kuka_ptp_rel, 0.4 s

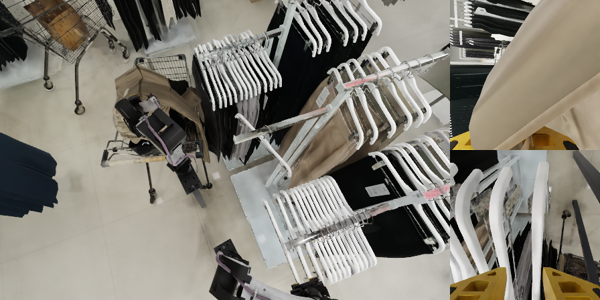R joints -49 78 74 -85 -16 51, 177 -363 1235, 22 17 -96, -97 18 -18, 26. L joints 110 83 27 29 33 93, -43 606 1167, 24 89 -38, 9 -41 -91, 8. Camera 11 -132 2122, 17 32 -93, 88 -48 0

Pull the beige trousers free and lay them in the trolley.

R: PTP_REL {A1 0.89, A2 4.49, A3 -2.57, A4 -0.38, A5 0.26, A6 -1.14}
R: GRIP(26.1)
L: PTP_REL {A1 0.20, A2 -0.88, A3 1.20, A4 -2.08, A5 0.01, A6 0.37}
L: GRIP(0.0)
